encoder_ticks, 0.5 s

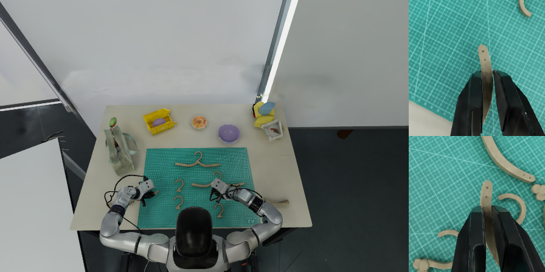R joints -57 -67 47 -23 69 56 12, 280 -88 61, 30 52 -80, 86 -51 -1, 9. L joints -49 92 -58 2 -51 14 -52, 278 235 58, 25 -53 -81, -89 -45 1, 11. Camera -107 -23 1179, 55 -1 -84, -1 -100 0
1397,1285,2578,1781,2831,2683,2186,9,1495,3096,1383,2076,1467,2205,1456,11

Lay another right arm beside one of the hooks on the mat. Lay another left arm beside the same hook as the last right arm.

1226,1735,2641,2029,2913,2824,1912,0,1414,2954,1383,1999,1508,2364,1533,0
